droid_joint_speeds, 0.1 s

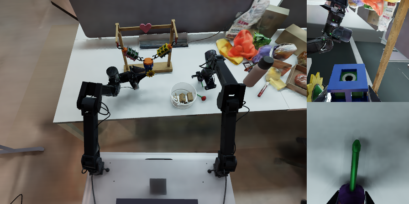R joints -1 140 125 -58 -4 170, 550 -282 19, 26 7 -96, -21 98 1, 25. L joints -8 134 78 63 67 164, 505 74 140, 26 -96 5, 95 25 -19, 38. Camera -95 13 865, 48 2 -87, 1 -100 -1

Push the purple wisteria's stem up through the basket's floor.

[0.01, -0.04, 0.24, -0.25, 0.00, 0.00, 0.74, 0.00, 0.00, 0.00, 0.00, 0.00, 0.00, 1.00]
